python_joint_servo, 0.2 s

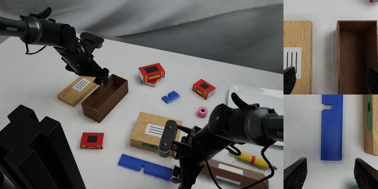R joints 35 98 -43 31 33 -81, 206 -76 56, 0 34 -94, 100 1 0, 59. L joints 1 104 -62 -5 31 12, 399 249 100, 39 -8 -92, -23 -97 -1, 90. Camera -100 -86 616, 66 23 -72, 32 -95 0
right.servo_j([0.605, 1.712, -0.751, 0.547, 0.580, -1.406])
right.gripper.move(0.059)
left.servo_j([0.021, 1.812, -1.078, -0.091, 0.548, 0.204])
left.gripper.move(0.090)

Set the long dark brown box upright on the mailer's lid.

right.gripper.move(0.060)
left.servo_j([-0.094, 1.782, -1.043, -0.013, 0.581, 0.026])
left.gripper.move(0.091)
